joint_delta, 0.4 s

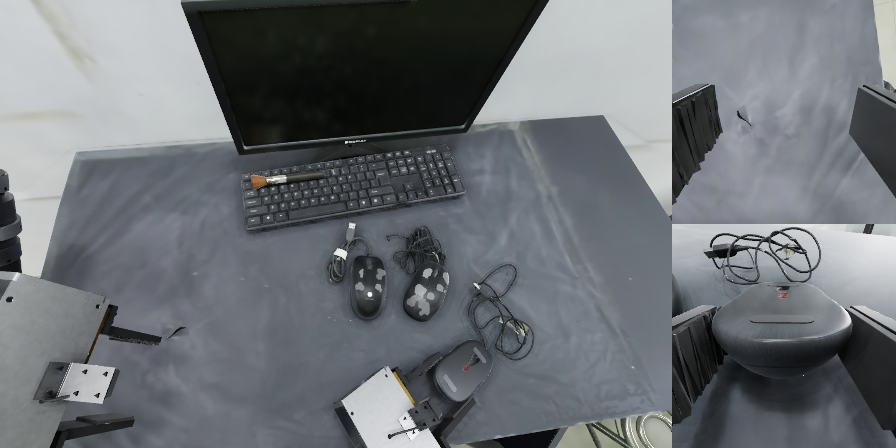R joints -19 68 38 -78 -26 69 85, 645 -175 32, 95 -6 -32, -6 -100 2, 62. L joints -8 90 -45 -102 -52 124 -56, 327 68 159, 18 -17 -97, -68 -74 0, 72. Camera 503 -50 555, 28 32 -91, 81 -59 4

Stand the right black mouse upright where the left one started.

R500500500500500500500496 L498497499503500499504501
